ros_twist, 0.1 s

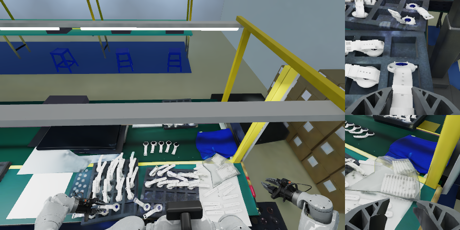R 257 -511 273, 72 39 -57, 49 -87 3, 32. L 198 446 108, 9 -73 -68, -99 -12 0, 19. Camera -82 51 1178, 71 -3 -71, -3 -100 1

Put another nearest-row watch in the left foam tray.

right_twist: {linear: {x: 0.000, y: 0.000, z: 0.000}, angular: {x: 0.00, y: 0.00, z: 0.00}}
right_gripper: {position: 0.032}
left_twist: {linear: {x: 0.000, y: 0.000, z: 0.000}, angular: {x: 0.00, y: 0.00, z: 0.00}}
left_gripper: {position: 0.000}
